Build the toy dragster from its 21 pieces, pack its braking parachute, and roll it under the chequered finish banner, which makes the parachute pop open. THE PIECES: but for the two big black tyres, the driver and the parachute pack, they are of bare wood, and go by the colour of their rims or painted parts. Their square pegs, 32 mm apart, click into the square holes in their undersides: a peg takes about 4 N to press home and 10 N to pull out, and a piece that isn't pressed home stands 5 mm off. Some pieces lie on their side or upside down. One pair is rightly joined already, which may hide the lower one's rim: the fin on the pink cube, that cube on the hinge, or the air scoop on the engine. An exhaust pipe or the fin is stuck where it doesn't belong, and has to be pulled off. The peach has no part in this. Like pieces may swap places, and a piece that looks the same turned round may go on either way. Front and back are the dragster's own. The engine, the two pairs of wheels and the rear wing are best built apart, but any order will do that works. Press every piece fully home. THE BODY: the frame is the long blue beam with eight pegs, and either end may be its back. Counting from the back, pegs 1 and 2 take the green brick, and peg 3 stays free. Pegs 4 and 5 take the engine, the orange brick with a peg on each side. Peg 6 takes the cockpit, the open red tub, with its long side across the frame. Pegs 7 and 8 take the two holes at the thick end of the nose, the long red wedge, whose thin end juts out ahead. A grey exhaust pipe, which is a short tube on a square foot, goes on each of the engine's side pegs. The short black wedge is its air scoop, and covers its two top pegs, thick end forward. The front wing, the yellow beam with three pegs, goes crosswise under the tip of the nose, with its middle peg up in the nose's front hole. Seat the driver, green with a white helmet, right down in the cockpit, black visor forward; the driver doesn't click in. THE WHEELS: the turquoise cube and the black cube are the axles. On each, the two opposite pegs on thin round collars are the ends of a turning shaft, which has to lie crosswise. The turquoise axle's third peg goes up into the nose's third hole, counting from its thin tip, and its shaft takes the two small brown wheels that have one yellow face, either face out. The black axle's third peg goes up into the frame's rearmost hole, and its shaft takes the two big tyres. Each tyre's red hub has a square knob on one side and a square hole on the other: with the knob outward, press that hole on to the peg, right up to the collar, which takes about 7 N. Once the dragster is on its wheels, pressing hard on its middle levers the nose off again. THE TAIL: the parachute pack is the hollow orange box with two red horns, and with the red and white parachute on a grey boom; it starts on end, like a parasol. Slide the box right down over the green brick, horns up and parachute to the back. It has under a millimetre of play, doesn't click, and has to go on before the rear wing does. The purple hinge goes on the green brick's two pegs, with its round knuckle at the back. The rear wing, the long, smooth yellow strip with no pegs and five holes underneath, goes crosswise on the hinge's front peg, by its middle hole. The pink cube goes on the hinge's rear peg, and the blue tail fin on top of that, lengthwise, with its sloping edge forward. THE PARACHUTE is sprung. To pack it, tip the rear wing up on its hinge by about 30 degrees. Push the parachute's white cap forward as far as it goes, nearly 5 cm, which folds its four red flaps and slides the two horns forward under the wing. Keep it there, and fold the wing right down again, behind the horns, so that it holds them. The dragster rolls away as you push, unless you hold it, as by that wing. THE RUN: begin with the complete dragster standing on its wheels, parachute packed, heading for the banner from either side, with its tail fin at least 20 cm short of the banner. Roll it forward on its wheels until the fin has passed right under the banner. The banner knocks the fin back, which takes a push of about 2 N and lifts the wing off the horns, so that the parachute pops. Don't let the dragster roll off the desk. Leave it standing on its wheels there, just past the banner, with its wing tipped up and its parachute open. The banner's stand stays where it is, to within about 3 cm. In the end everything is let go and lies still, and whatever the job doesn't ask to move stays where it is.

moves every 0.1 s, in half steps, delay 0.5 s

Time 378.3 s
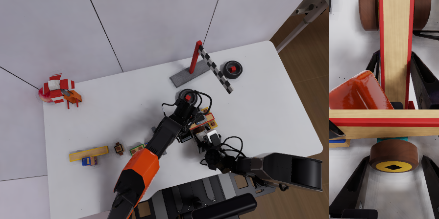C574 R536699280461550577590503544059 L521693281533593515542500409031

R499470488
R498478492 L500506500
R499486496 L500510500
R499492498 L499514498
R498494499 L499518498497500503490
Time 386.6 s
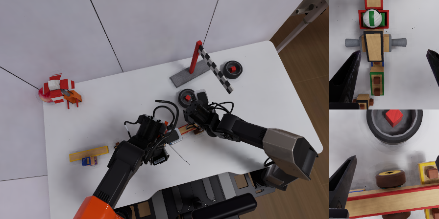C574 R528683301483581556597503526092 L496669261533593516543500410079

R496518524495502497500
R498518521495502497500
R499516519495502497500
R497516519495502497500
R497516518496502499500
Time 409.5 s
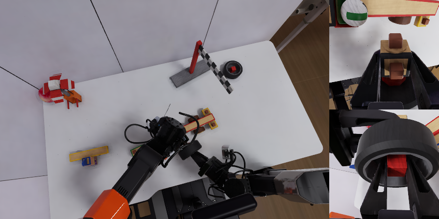C574 R520669257428520566547585525020 L514672267545585528568447551031

R497500511501504502490 L510500485495506497490
R497498513 L514498482495506497490
R497500513 L512500482496506499490
R499500513502504499490 L513502480496506499490
R499500513 L516502477495508497490
R501498510497506497490 L516502477495508497490
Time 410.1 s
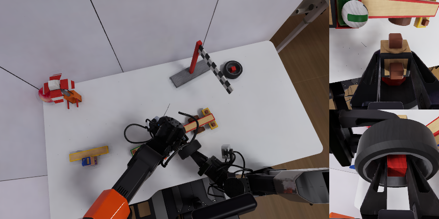C574 R520669257428520566546585525020 L514672267546585528568447551031

R500498508496508495490 L516500477495508497490
R503494510496502501490 L518498476495508495490
R503496512497498505490 L518498476495508495490
R503498512502498508490 L518498476495508495490
R503498510507502509490 L518498476495510495490
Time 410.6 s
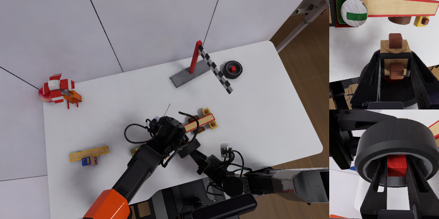C574 R519669258428520566547585525020 L514672267545585528568447551031

R502500506505508503490 L518500476495510495490
R500502506501512498490 L518502474495510497490
R500502506499508496490 L518502474493508498490
R500500508496502499490 L515502473493508498490
R503500510 L518500474493508496490
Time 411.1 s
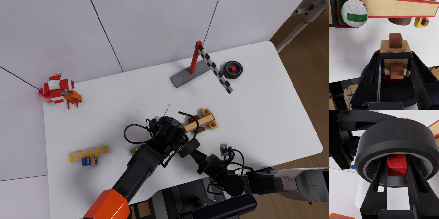C574 R519669258426520565545585526020 L514672267545585528567447552031

R503496512 L518498476495508495490
R503498512 L518498476495508495490
R503498512 L518498476495508495490
R503496512 L520498476495508495490
R503496512 L520498476495508495490
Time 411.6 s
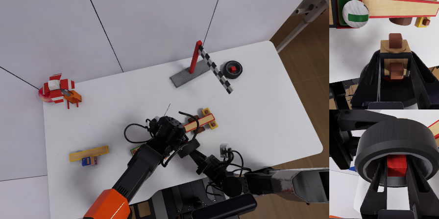C574 R519669258428520566547585525020 L514672267545585528568448551031

R503498512 L520498476495510495490
R503498510 L520498476495510495490
R503498512 L518498476495508495490
R503498512 L518500474495508495490
R503498510 L518500474495510495490
R503498510 L520498476495510495490
R503496510 L520498476495508495490
R501498504501500502490 L508498492498504499490
R501498496500496500490 L498500507502500499490
R501500496500498500514 L497500505
R501500496500498500507
R501502496499498498505
R501502496 L497502503
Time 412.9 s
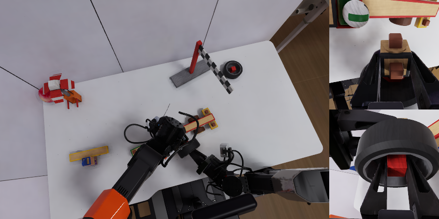C574 R519669258428520566547585525020 L514672267545585528568448552031

R501502498 L497502503
L497500503
hold
hold
hold
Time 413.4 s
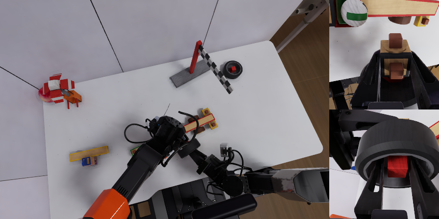C574 R518669258427520566546585525027 L514672267546585527567447551031

hold
hold
R511498489
R525494478501502502500
R540492472503502497500 L485494504
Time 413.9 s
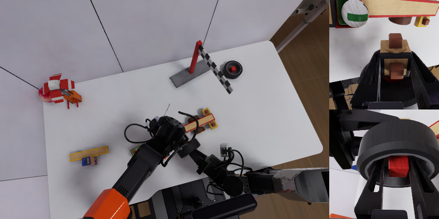C574 R519669258427520565546585526027 L514672267546585527568447551031

R548492470508500492500 L472488510
R543496490510500485500 L452474520
R533500507513502480500 L441466525
R525500516510504485500 L446468523
R524500520512504482506 L443470505
R527504524514504475506 L440470488
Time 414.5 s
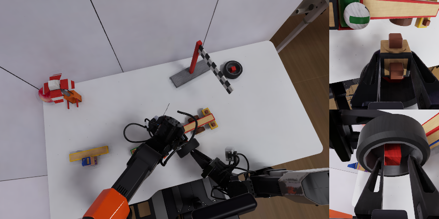C574 R524669255429521567549583526027 L513672268545585527568448551031

R522502521510504483500 L451474487
R519500522508504485508 L491492467
R519506524509504481507 L525510447
R519506522509504481500 L535516440
R520506528510502476506 L532512452
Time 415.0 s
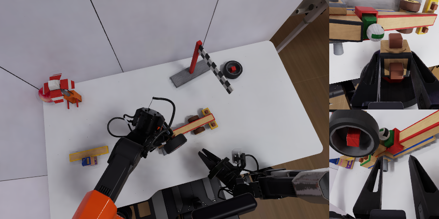C574 R531670256433526570563570534030 L500666271545585527568448551031

R524510533511502472506 L529512463
R526512541510504470510 L518508476
R526514542512504470507 L509504489
R527522544510504468506 L503500497
R529532544509504464500 L504498499
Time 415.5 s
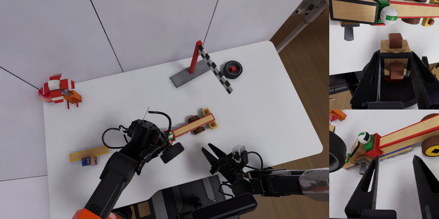C574 R536672261440532573575554539040 L499666262545585528567447552031

R530536548509504464500 L504498499
R527534544505504467500 L504498499
R521526531502504479500
R517524524501502483500
R514524521501502483500
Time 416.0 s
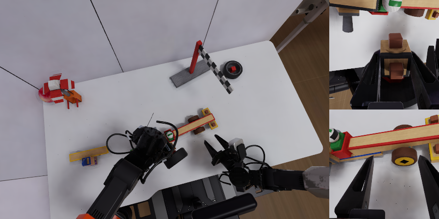C574 R542676269449540577586527543052 L502667258545585527568447551031

R516526520501502483500
R511522518503500487500
R511518516501502489500
R510518514499502490500
R508516512499500490500
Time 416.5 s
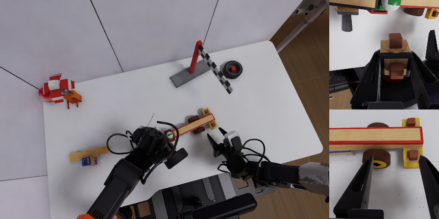C574 R547682276459546579590507543052 L502667258545585527568447551031

R510516512502502491500
R509516510502502491500
R506512507500500494500
R504508505
R501504504
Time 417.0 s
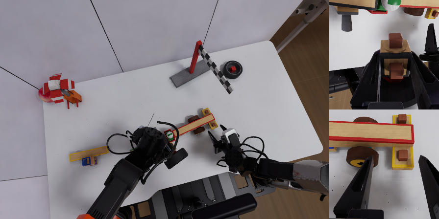C574 R549685280463549579590498544052 L502667258545585527568447551031

R501504502
R501504502
R501504502
hold
hold
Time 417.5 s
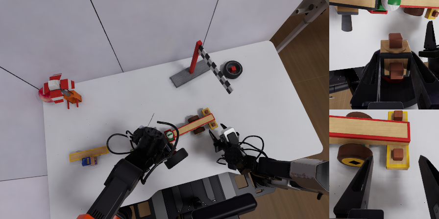C574 R550687281465550579590494544052 L502667258545585527568447551031

hold
hold
hold
R504508507499504498500 L487496491
R506518513 L472490483
R502530516 L452482470
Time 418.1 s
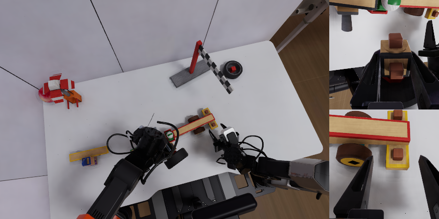C574 R550688281465550579590494544052 L502667258545585527568447551031

R499536517 L439478461
R499530511 L456484471
R500524506 L467488480
R498520507 L472492481
R497510505498502501460 L477498486
R499502502498502501460 L488498493
R498496501500500500461 L496502499
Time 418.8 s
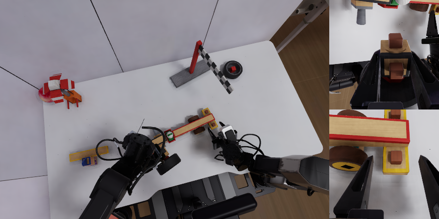C574 R550692284466550580591494542052 L494663253546584528568447551031

R498496501501500502469
R498496501501500502469
R498498501501500502469
R506488513502498499490
R511482526503494497490
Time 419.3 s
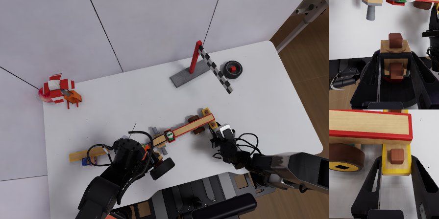C574 R550695285467551580591493542031 L490662250546584528568447551031

R520480542503492497490
R527480553504494499490
R533486559504496501490
R536490563502496501490
R539494564502498501490
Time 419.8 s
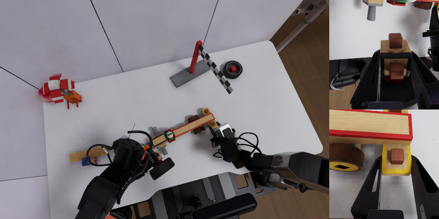C574 R550694286466551579590492543031 L490662250546584528567447551031

R537494565504498501490
R535494567505498503490
R535496567503498503490
R535496567502498501490
R535492565504498501490
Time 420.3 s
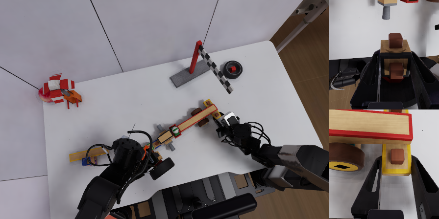C574 R554693297458552575584490553031 L490662250546584528567447551031

R525494545
R521498538502502501490
R516500535501498502490
R517500537
R515500531503500503490
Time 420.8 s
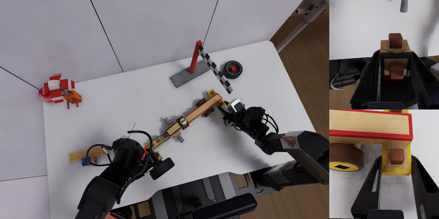C574 R561693310452551572580491560031 L490662250546584528567447551031

R508496521
R509498516
R507502517502500501490
R505504517
R507506517501500502490
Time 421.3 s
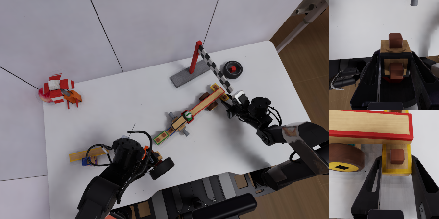C574 R564694317451551570579492561031 L490662250546584528567447551031

R507510517
R508508512
R504508505
R502506501
R502506501
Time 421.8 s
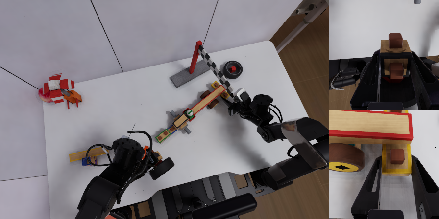C574 R566695320449550570578492562031 L490662250546584528567447551031

R502506501
R502506501
R501506502
R502506501
R502506499
R502504499
R502504499
R501504498
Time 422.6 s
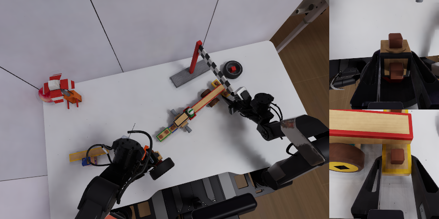C574 R566695322448549570578492563031 L490662250546584528567447551031

R499504498
hold
hold
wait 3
R499506498498500501523 L504500501502508501490
R499508498496500501523 L509500502505514503490
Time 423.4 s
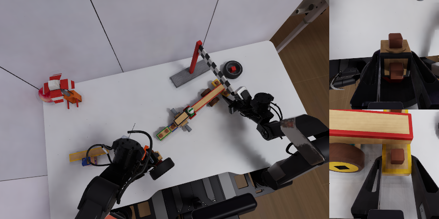C574 R566695322449549571578492562031 L490662250546584528567447551031

R499506498498498501519 L512502507508520506490
R497488503 L514502513512528507490
R501468498507498502500 L517502518515532508490
R506452490507498502500 L519504517515532508490
R513426486507500504500 L520502519515532508490
R517406485508502506500 L520502519515532508490
R518408503503510503500 L522502519517532508490
R516420520498516501500 L522504519517534508490
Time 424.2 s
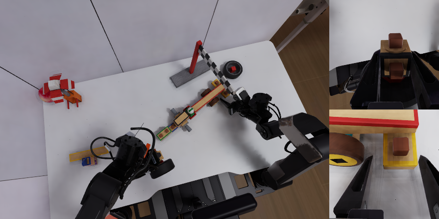C574 R567699321450553568579494562052 L491663251546585526578448535031

R516436543492520500491 L522502519517534508490
R515450554487522499491 L522502521515532508490
R517458570487522497487 L522502521515532508490
R515472577484520496492 L520504521515532508490
R517484583484522496487 L518504520515532508490
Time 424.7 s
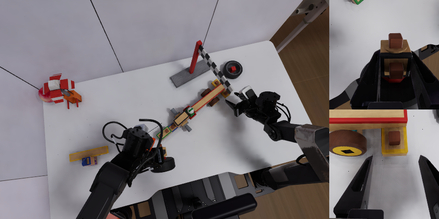C574 R571691318455560566582498558052 L495665255546586523588452504031

R515492585484522496490 L519502517515532508490
R508494560491514498494 L516500512510520506490
R506502560491514496500 L516500512510520506490
R510508566486518494500 L516502514512528507490
R506512573486520494500 L520502519515532508490
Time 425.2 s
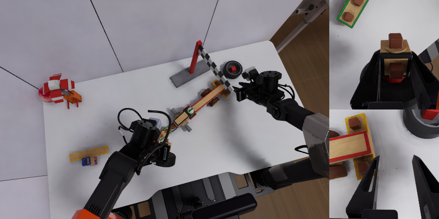C574 R576685330470573562591503541035 L499666260546586522588461472031

R501522564486518494500 L520504519515532508490
R497516542493510496500 L516502512510520506490
R494512531498506499500 L514502513510520506490
R493506521498506499500 L516500514514528506490
R493494519 L519502517515532508490
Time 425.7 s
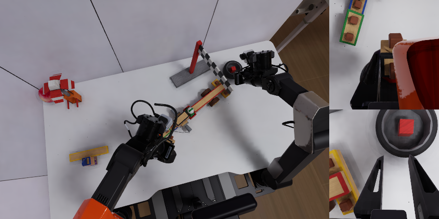C574 R579687344485583554597502525028 L502667264545587520580470448031

R491490513 L519504517515532510490
R492486508505498503500 L519504517515530508490
R492482508507498502500 L519502516512526507490
R492480508507498504500 L513500511510520506490
R493484504505498503500 L513500511510520506490
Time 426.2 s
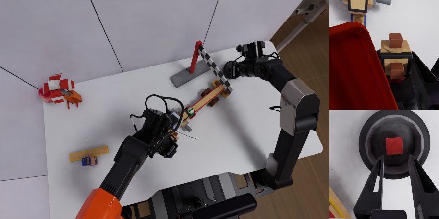C574 R581693351494588546599499515028 L505668267544588519567481428031

R497488503 L513500511510522506490
R498490501 L513500511510520506490
R498494501 L510500507509516504490
L510500506507514504490
L507498502505508503490
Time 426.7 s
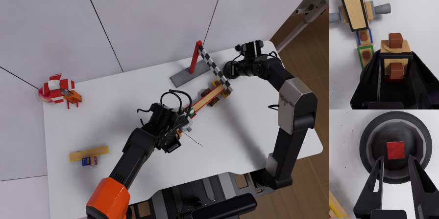C574 R580693352494588546599499515028 L509670271542589517549493413031

L506496500
L504496499
L502496499
hold
L502496499
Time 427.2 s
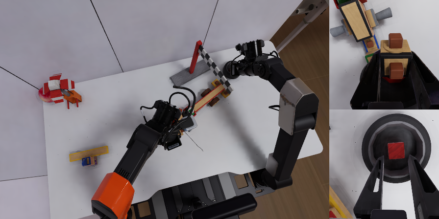C574 R580692352493588547599499515028 L510670273541590517536501407031

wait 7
R501504504502494501500 L501502502497500497490
R505506509503488503500 L499502504494500493490
R507518510501488504500 L498504507492500494490
R512528513501490504500 L496506507493498496490
R511536509 L497506505495498497490
R510542507 L499504502
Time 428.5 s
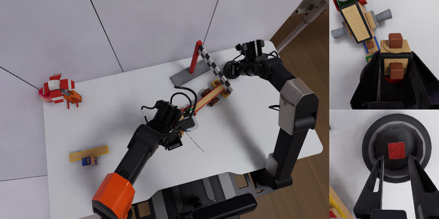C574 R579692352492588548599500516028 L511670273542589517536501407031

R507528502498502499472
R505508503499502498472
R506500500499502498481 L498502501
R506500500500502500481 L498502501
R505500503500502500481
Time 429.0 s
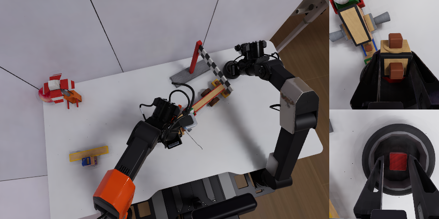C574 R579695355485586549597502525028 L511670273545588514535497406031

R504502501
R506482500
R506464500
R505448480502500506490
R507442459501500512490
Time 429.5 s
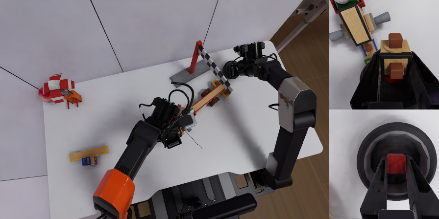C574 R579697355485586549597502525020 L511670273545588513535496406031

R510448456501502510490
R507448452501502512490
R498452442499500517490
R496450433497498519490
R500458456501500512490
R496460455501500512490
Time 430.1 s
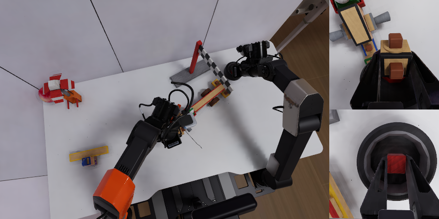C574 R579691350482587546596507526020 L511670273545588513535496406031

R487462446499498517490
R482460435497498519490
R487464454500500515490
R485464452500498515490
R476464442497496519490
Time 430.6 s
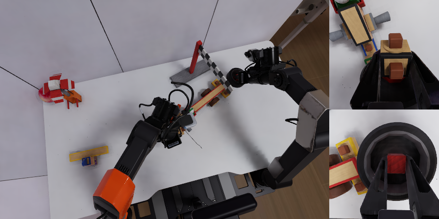C574 R578683337471585543594519526020 L511670273545588513535496406031

R470462431498496521490
R481470453500498515490
R479468454500498516490
R470468446498498521490
R465466433496496524490
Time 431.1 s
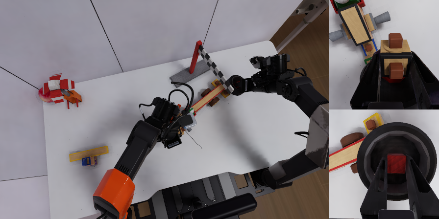C574 R574677325458582539590534526020 L511670273545588513535496406031

R477472456502496514490
R474472458502496514490
R463472448498496521490
R455470436496494524490
R454468438496494524490
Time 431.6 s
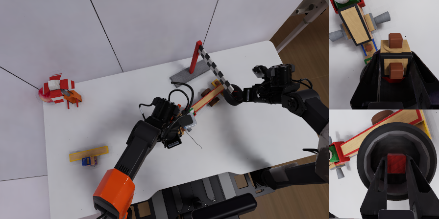C574 R567672312444576534583550525020 L511670273545588513535496406031

R449468437497494526490
R450470439499494525490
R447472442498494523490
R441472446497494526490
R442476448498494523490
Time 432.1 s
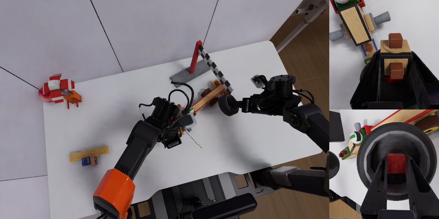C574 R559667300432567530573564524020 L511670273545588513535496406031

R437482453498494521490
R433484461498494523490
R435486466498492521490
R456496475497494511490
R461502488496496507490
